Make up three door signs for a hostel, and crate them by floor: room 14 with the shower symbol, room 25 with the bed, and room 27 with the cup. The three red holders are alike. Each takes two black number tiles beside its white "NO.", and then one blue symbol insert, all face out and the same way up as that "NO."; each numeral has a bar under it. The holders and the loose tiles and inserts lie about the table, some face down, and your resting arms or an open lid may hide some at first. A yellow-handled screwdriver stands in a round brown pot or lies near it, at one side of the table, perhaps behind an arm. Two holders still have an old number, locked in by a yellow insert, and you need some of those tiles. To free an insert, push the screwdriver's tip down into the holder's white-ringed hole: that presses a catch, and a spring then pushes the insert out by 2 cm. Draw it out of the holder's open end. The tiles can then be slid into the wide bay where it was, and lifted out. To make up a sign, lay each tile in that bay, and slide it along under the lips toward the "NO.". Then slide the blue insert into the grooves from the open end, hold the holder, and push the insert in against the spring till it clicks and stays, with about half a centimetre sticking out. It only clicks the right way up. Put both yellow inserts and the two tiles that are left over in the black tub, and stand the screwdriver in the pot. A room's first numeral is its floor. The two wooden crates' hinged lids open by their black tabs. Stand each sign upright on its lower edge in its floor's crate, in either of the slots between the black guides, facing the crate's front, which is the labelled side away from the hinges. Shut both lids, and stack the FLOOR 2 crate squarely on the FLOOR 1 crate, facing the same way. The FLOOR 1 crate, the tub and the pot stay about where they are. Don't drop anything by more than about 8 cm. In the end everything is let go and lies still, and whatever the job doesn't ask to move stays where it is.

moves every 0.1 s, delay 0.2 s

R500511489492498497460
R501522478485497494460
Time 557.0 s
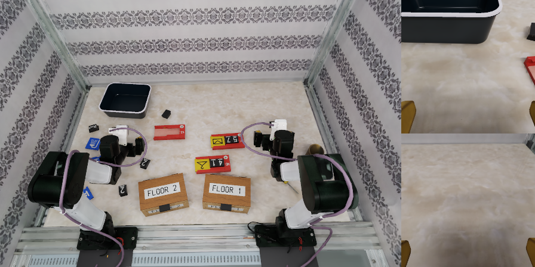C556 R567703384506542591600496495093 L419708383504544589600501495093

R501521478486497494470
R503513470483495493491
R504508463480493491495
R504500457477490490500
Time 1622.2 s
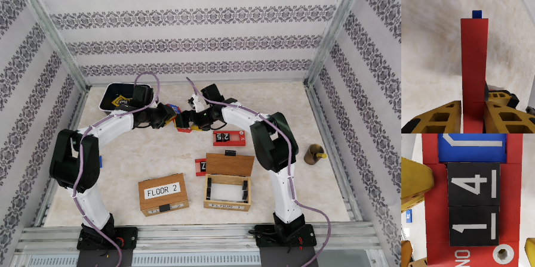C556 R479698387422562505559571538091 L468692396554570547567430526016

R525480489
R518484490497501499500
R515489492497502498500
R513491493497502498500
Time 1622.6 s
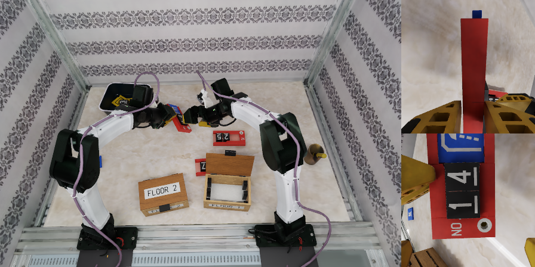C556 R486692388422562507560571537091 L468692396554570547567430526016

R509493495498502498500
R504495495
R500497494
R498499495
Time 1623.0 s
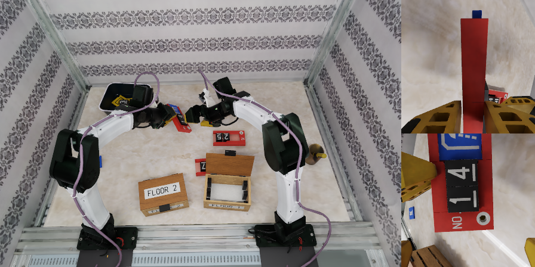C556 R488691387423563506561571535091 L468692396554570547567430526016

R497500495499501499500
R496501495
R496501496
R498501497
R499501498
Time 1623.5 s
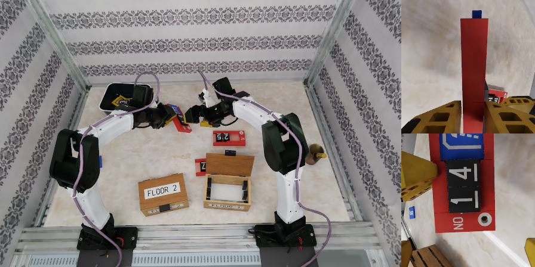C556 R487691387422563506560571536091 L468692396555569547567430526016

R500501498
R500501498
R499501498
R500501498
R500501498
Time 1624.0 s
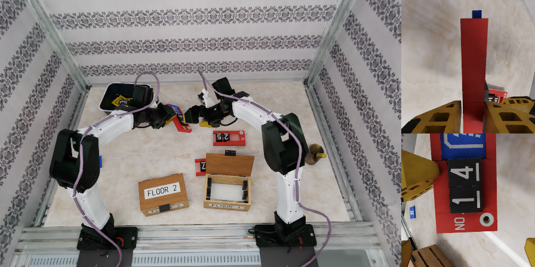C556 R487691387422563506560572535091 L468692396555569547567430526016

R502501499
R503501499
R502500499
R501498500
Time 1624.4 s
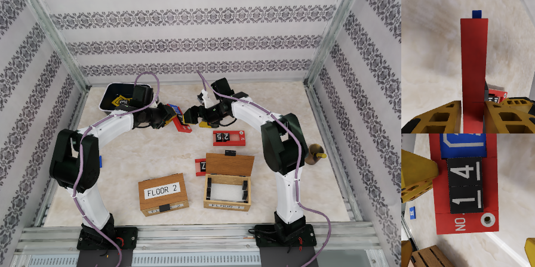C556 R486692386423563506561571534091 L468692396555569547567430526016

R500497501
R500498500
hold
hold
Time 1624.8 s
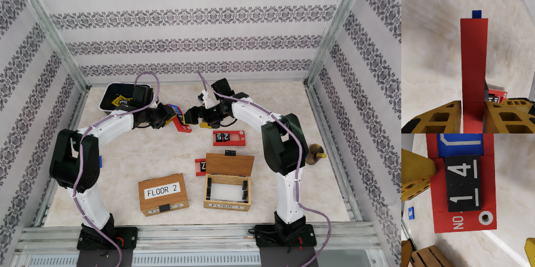C556 R487692386423564506562571534091 L468692396555569547567430526016

hold
hold
hold
R493503504501499502500
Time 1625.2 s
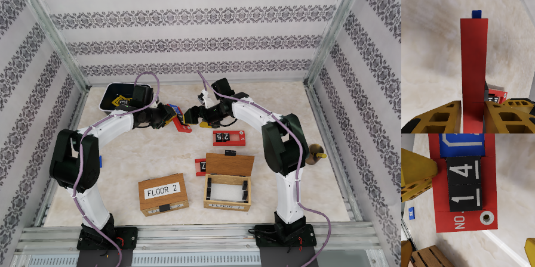C556 R487691386423564507562571534091 L468692396555569547567430526016

R485505507503499503500
R481510506503498503500
R480515505
R483521504
R487526505497500500500
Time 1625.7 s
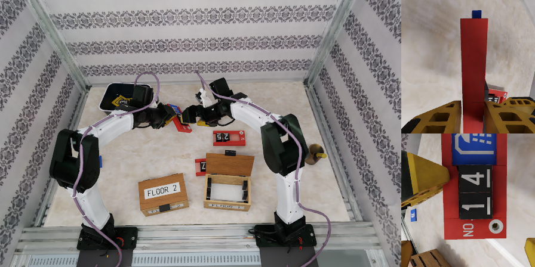C556 R483690387421561508559571538091 L468692396555569547567430526016

R491528505496500499500
R492530504495500498500
R492530503495500497500
R491529503495500497500
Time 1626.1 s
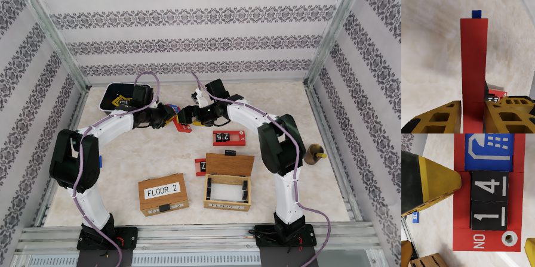C556 R480690387420559509557571540091 L468692396555569547567430526016

R491529503495500497500
R492526504496500498500
R494522506497500498500
R495519506
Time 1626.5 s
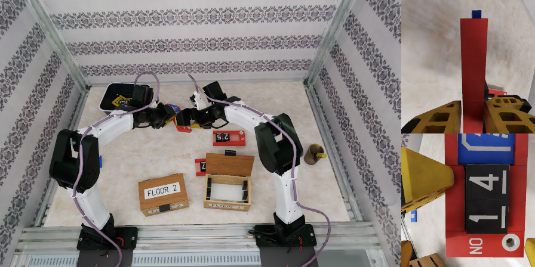C556 R478693386421561507558572539091 L468692396555569547567430526016

R496519506
R496518506
R496518506
R497517505
R498513502
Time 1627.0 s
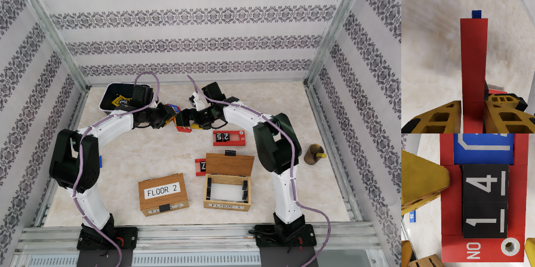C556 R477695387421561507558571539091 L468692396554570546567430526016

R499506501
R499498501
R500495501
R500497500
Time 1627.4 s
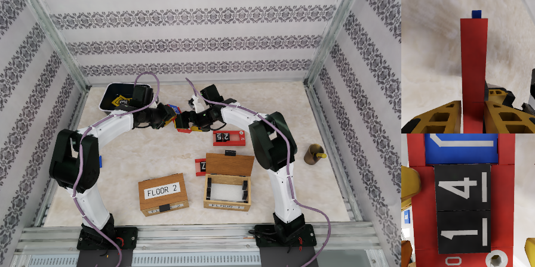C556 R477699387422562505559571537091 L468692396554570546567430526016

R500498499
R500498500
hold
R500498500
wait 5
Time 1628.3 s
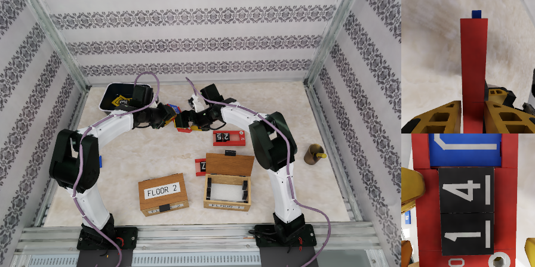C556 R477699387422562505559571537091 L468692396555569547567430526016

R500499499500500500469
R501499499500500500469
R501499499500500500484
R500499499500500500490
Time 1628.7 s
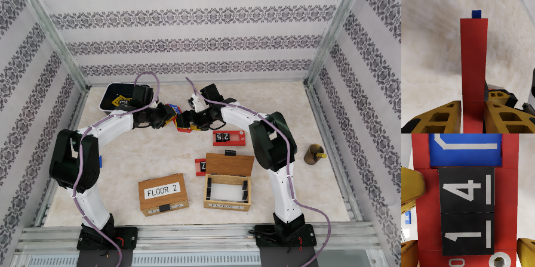C556 R477699387422562505559571537070 L468692396555569547567430526016

R500499499500500500490
R501499499500500500490
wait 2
L500501500500500500522
L500501500500500500522
L499502500500500501515
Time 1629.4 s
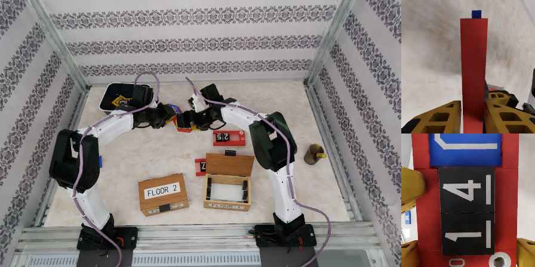C556 R477699387422562506559571537070 L468691396555569547567430525021

L498506498
L498509497497500502500
L498509497497500502500
L491506491495500502500
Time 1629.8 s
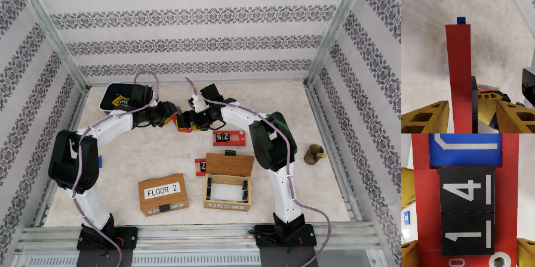C556 R477699387422563506560571537070 L468690397556567549566428523036

L485502485494500503500
L478493480494500503500
L475485478496500503500
L475483480498499503500
R499498500 L481492483497500503500
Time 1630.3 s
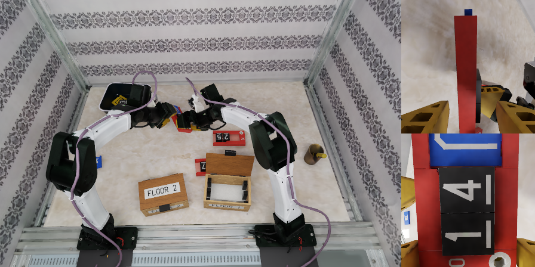C556 R477699387422563506560571537070 L466688394555569547566429525036

R499497500 L485498487498499503508
R499497500 L486502491498499503508
R499497500 L486501493500498503500
R499497500 L490502496500498503500
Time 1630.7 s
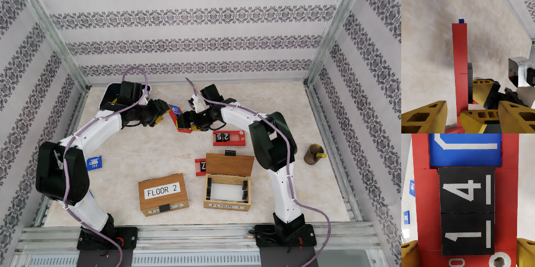C556 R477699387422563505560571536070 L462681391554568549566429525042

R499497500 L495506498499499503500
R499498500 L498511500499500503500
R499498500 L500513501499500503500
R499498500 L501515503498500503500
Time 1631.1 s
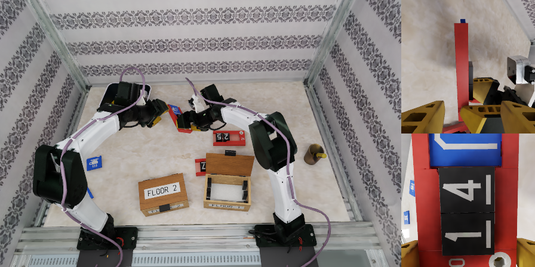C556 R477699387422563505560571536070 L461679390554567550566429525044

R499498500 L500515503499500503500
R499498500 L500515503499500503500
R499498500 L500515503499499503500
R499498500 L500516503498499503500
R499498500 L500516503498499503500
R499498500 L499515502498499503500
R499498500 L498511502498499503500
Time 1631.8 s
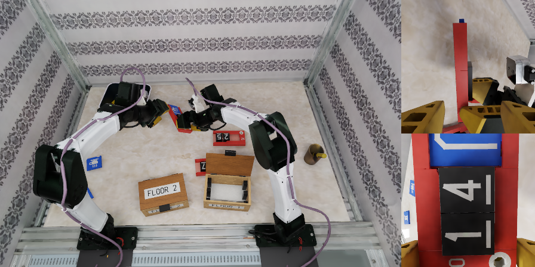C556 R477699387422563505560571536070 L461680390554567550566429524044

R500498500 L498505501
hold
hold
hold
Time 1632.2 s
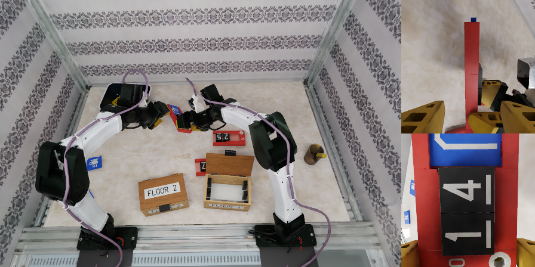C556 R477699387422563505560571536070 L461683391552569549567431527044

hold
hold
hold
hold
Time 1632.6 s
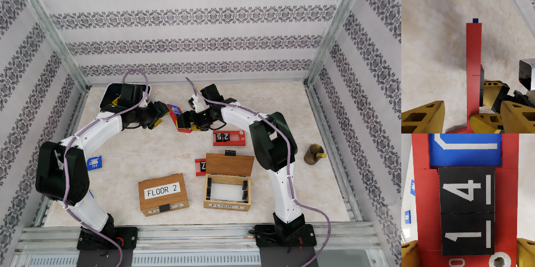C556 R477699387422562505560571537070 L461684391552570550567431526044

L505502505500501498500
L511506509
L514510512
L515507513502501497500
L512501514503500496500
L509497515504499496500
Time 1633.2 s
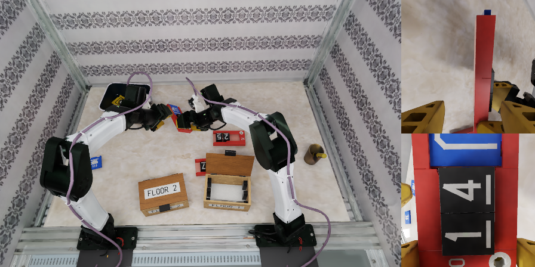C556 R477699387422562505559571537070 L463690391552572545569433528044

L508494513503499496500
L508494512503499497500
L508494511503499497500
L508496511502499497500
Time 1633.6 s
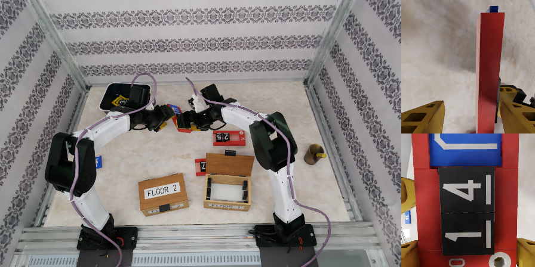C556 R477699387422562505559571537070 L465692393553572545569433527044

L508498510502498497500
L506497510502498497500
L505495509502498497500
L503493508502498497500
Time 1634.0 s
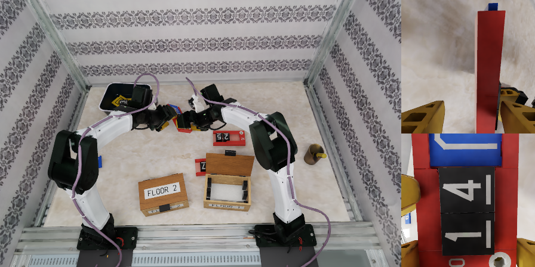C556 R477699387422562505559571537070 L467694394553572545569433526044

L503493508502498497500
L503492508502498497500
L503492508502498497500
L502493507502498497500
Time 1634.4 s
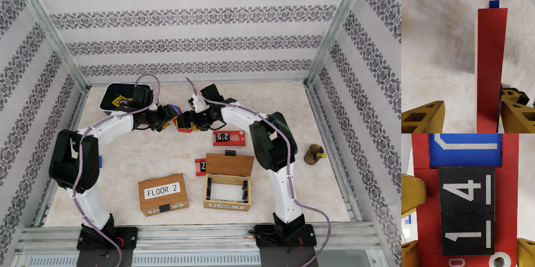C556 R477699387422562505559571537070 L467694394553572545569432526044

L501495504
L500498502
hold
hold
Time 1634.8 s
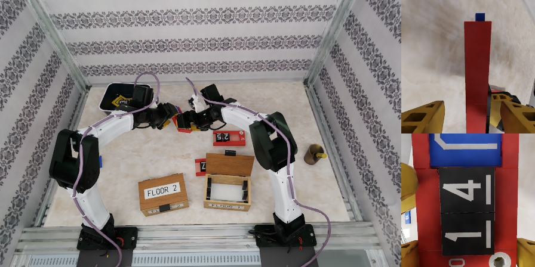C556 R477699387422562505559571537070 L468692396554570547567430526044

hold
hold
L499500499500500500464
L499500499500500500464
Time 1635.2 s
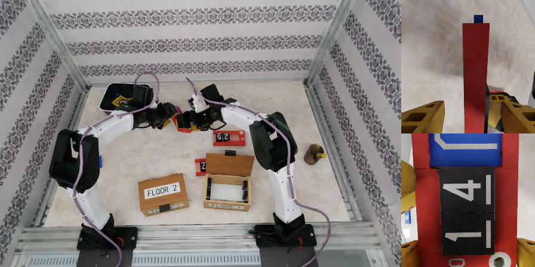C556 R477699387422562505559571537070 L468692396554569547567430526044

L499500499500500500482
L499501499499500501493
L499501499499500501493
L499501499499500501493
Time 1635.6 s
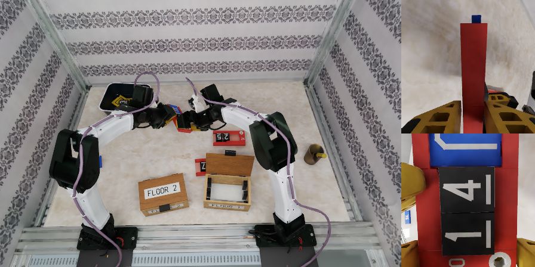C556 R477699387422562505559571537070 L468692396554569547566430526016

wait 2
R500500501500500500522
R500500501500500500522
R500501500500500500515
R501504500 L501496502
R502506499498501498500 L502494503503500499490
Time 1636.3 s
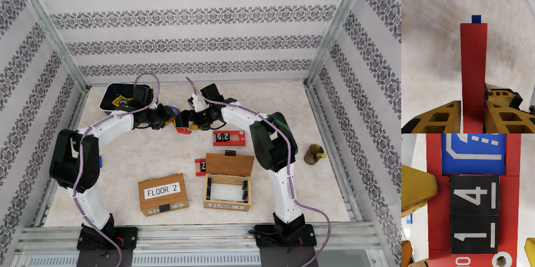C556 R476697387421561506558572539091 L467694395553572546567432528016

R502507499497501498500 L502494504503500499490
R511503496496500498500 L502494503503500499490
R520500494495500497500 L502494503503500499490
R529493492495500497500 L502494503503500499490
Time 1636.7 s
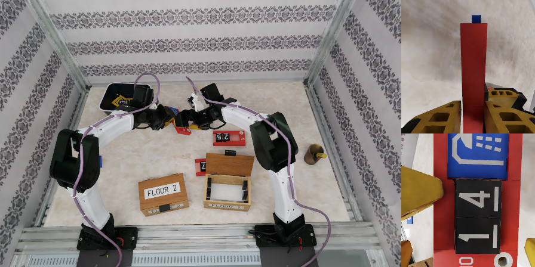C556 R476697387421561506558572539091 L467694395553572546568432529016

R534487492495501497500 L502494503503500499490
R533485492495501497500 L502495503
R525492490495500497500 L501496502
R520498491494501497500 L501497501
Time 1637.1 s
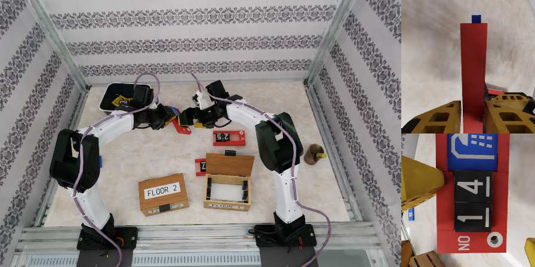C556 R482693387421561506558571539091 L467693396553571546567431528016

R517501493494502497500 L501498500
R515501494494502497500
R510504494495502498500
R504507494495501498500
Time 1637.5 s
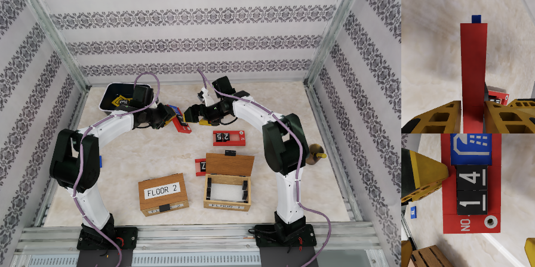C556 R487689387422562507560571538091 L467693396553570547567431527016

R500510494495500498500
R498512494495500498500
R497513495495501498500
R496514495495500498500
R496514495495501498500
R497513496495501498500
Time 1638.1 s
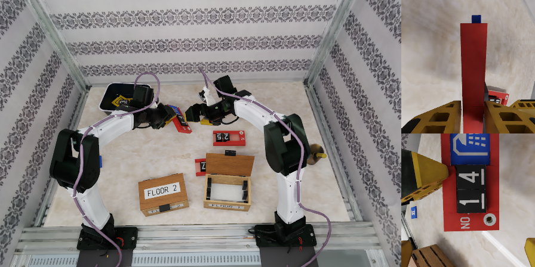C556 R487689387422562507560571538091 L468693396553570547567431527016

R499513497495501498500
R500513498496501498500
R500513498496501498500
R500513498496501498500
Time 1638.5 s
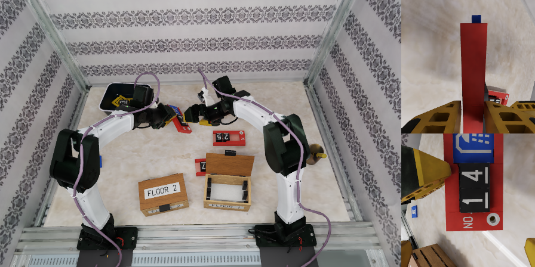C556 R487689386422562506559571538091 L468693396553570547567431527016

R500513498496501498500
R500513498496501498500
R500513498496501498500
R501512499497501499500
R501510500
R501508501
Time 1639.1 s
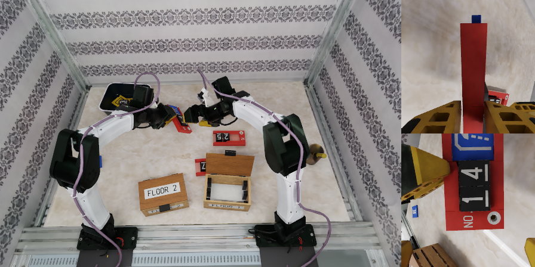C556 R486690385422562505560572536091 L468693396553570547567431527016

R500503503
R500500503
R500498503
R500498502
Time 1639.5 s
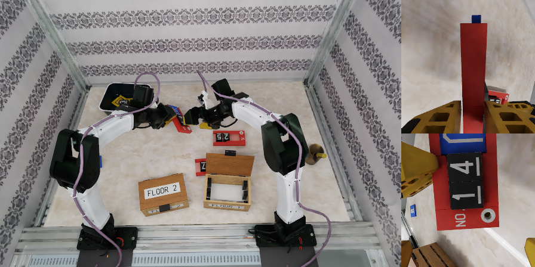C556 R487692385423563504561572534091 L468693396553570547567431527016

hold
hold
R493502504502500501500
R486505508504500502500
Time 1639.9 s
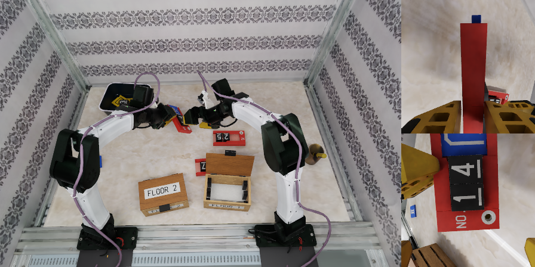C556 R486692385422563505560572534091 L468693396553570547567431527016

R482510507503499502500
R481512504
R484509503
R487505504502499501500
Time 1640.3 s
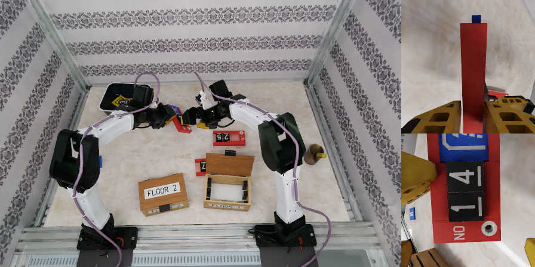C556 R483696386422562505559572536091 L468692396553570548567431527016

R490501504
R491501504
R491500503
R490499502
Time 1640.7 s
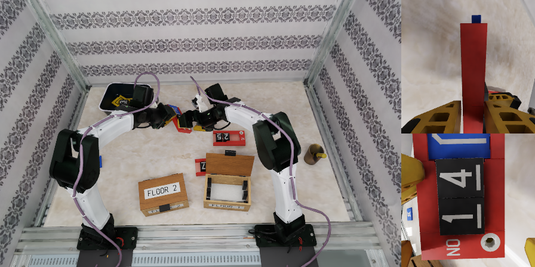C556 R480699386421562504559573536091 L468692396553570548567431527016

R490501502501500501500
R491502502
R494501502
R496499502
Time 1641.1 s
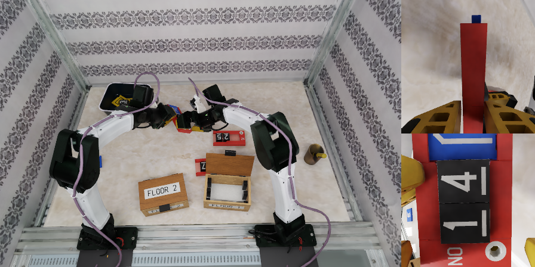C556 R478699386421561504558573536091 L468692396553570548567431527016

R497496503
R496496503
R497496502
R497496502
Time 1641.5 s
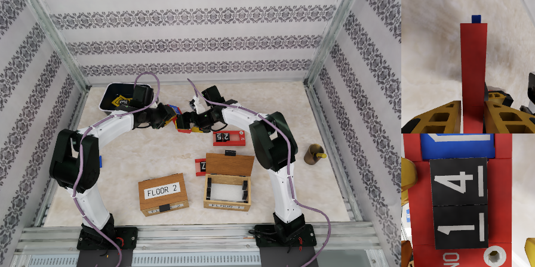C556 R478700386421561504558573536091 L468692396553570548567431527016

R497496502
R498496503
R498496503
R499497502
hold
